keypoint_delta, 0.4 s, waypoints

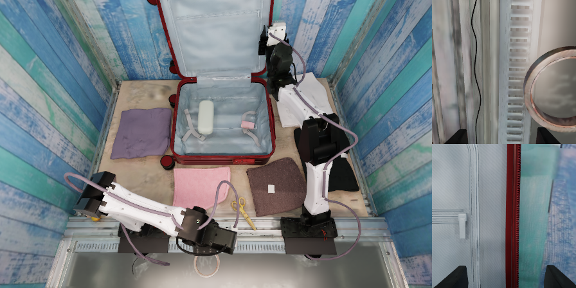R 191 552 802, 0 -22 97, 100 -8 -1, 44. L -42 838 115, 10 99 4, 2 4 -100, 39. Camera 947, -2 87 50, 100 2 0

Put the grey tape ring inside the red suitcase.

R500501500505502501496503501 L497509486489499497491502489
